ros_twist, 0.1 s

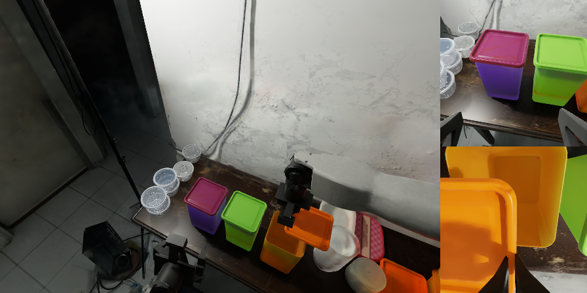R 518 -174 249, -6 -11 -99, 47 88 -13, 6. L 395 148 283, 86 -25 -43, -29 -96 -1, 89. Base. Camera 156 60 902, 71 0 -70, 0 -100 0

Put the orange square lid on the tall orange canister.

right_twist: {linear: {x: -0.014, y: 0.249, z: -0.032}, angular: {x: 0.07, y: -0.03, z: 0.14}}
right_gripper: {position: 0.000}
left_twist: {linear: {x: 0.000, y: 0.000, z: 0.000}, angular: {x: 0.00, y: 0.00, z: 0.00}}
left_gripper: {position: 0.090}
cmd_vel: {linear: {x: 0.000, y: 0.000}, angular: {z: 0.00}}
